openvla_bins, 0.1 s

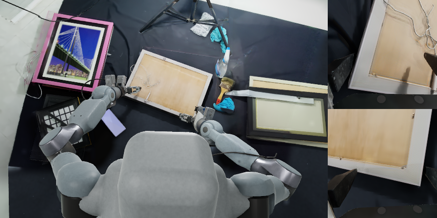R 131 41 1507, -27 -18 95, 91 26 31, 101. L -171 -116 1548, 36 -19 91, 93 -1 -37, 101. Camera 1490, 1 -29 -96

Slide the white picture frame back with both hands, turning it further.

128 127 128 126 128 129 255 132 117 132 129 127 125 255
